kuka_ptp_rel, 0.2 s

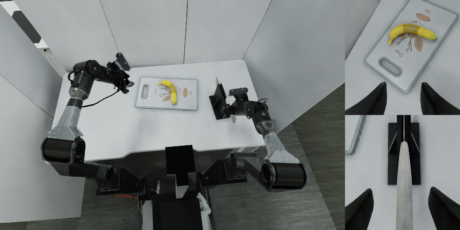R joints -5 61 -34 10 38 -19, 246 -305 155, 50 7 -87, 11 -99 -2, 59. L joints -10 84 -83 -22 65 59, 347 156 299, 39 -42 -82, -87 -45 -19, 36. Camera -164 0 942, 45 -2 -89, -8 -100 -2

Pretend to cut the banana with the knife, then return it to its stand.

R: PTP_REL {A1 -0.12, A2 -1.82, A3 -3.54, A4 -0.65, A5 5.33, A6 0.87}
R: GRIP(60.1)
L: GRIP(36.0)
